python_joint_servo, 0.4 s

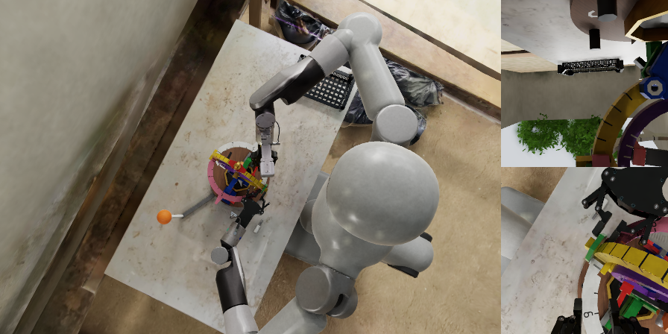R joints 84 49 -96 -112 33 25 59, 281 -38 245, -24 48 -85, 89 46 0, 28. L joints -41 60 84 -96 131 29 49, 253 52 216, -15 -97 -17, 99 -15 2, 14. Camera 256 127 1434, 6 -12 -99, -91 -42 0
right.servo_j([1.465, 0.857, -1.677, -1.954, 0.581, 0.433, 1.038])
right.gripper.move(0.028)
left.servo_j([-0.720, 1.052, 1.462, -1.674, 2.281, 0.509, 0.851])
left.gripper.move(0.014)

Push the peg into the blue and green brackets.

right.gripper.move(0.027)
left.servo_j([-0.725, 1.084, 1.459, -1.659, 2.250, 0.531, 0.898])
left.gripper.move(0.013)
